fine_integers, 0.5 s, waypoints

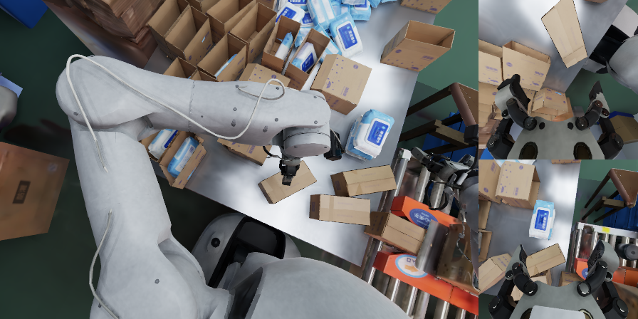R 508 -240 271, 69 13 -71, 17 -98 0, 120. L 321 127 249, -4 -10 -99, -91 -40 7, 119. Camera 161 203 858, 18 7 -98, 42 -91 1
50789,-24013,27080,-28296,-2463,-11665,12023,32109,12666,24948,25481,-16578,321,11918

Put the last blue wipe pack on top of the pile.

done
